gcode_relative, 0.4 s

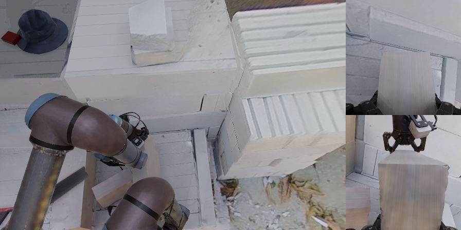R 321 88 306, 82 -4 -57, 18 -93 32, 74. L 584 137 277, 16 -30 -94, 18 -93 33, 74. Camera 69 1 1480, 47 -3 -88, -4 -100 2

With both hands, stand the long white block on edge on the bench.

T1 G91 G1 X-2.9 Y1.0 Z-18.9 A1.4 B0.1 C-2.8 S32.9
T2 G91 G1 X-0.2 Y-11.7 Z-18.0 A1.4 B0.0 C-2.8 S34.1
